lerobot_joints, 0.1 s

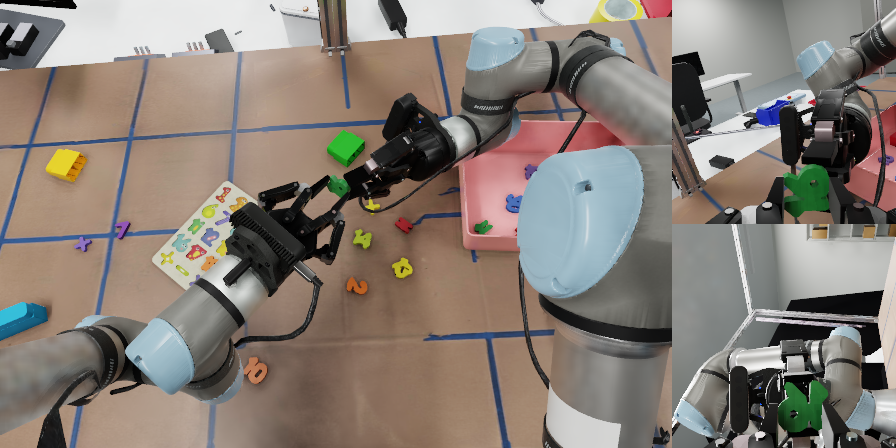R joints 90 -41 70 -3 -33 -116, 491 -18 258, -48 84 25, -7 24 -97, 31. L joints -103 -111 -138 56 64 18, 481 5 263, 75 -63 -21, -66 -72 -20, 33. Camera 186 -21 808, 41 4 -91, -4 -100 -6
{"right_j1.pos": 89.6, "right_j2.pos": -41.1, "right_j3.pos": 70.1, "right_j4.pos": -3.2, "right_j5.pos": -33.0, "right_j6.pos": -116.0, "right_grip.pos": 36, "left_j1.pos": -102.8, "left_j2.pos": -111.3, "left_j3.pos": -138.2, "left_j4.pos": 56.0, "left_j5.pos": 63.6, "left_j6.pos": 18.1, "left_grip.pos": 37}

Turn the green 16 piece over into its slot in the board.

{"right_j1.pos": 89.6, "right_j2.pos": -41.1, "right_j3.pos": 70.1, "right_j4.pos": -3.2, "right_j5.pos": -33.0, "right_j6.pos": -116.0, "right_grip.pos": 5, "left_j1.pos": -102.8, "left_j2.pos": -111.2, "left_j3.pos": -138.2, "left_j4.pos": 55.9, "left_j5.pos": 63.6, "left_j6.pos": 18.1, "left_grip.pos": 0}
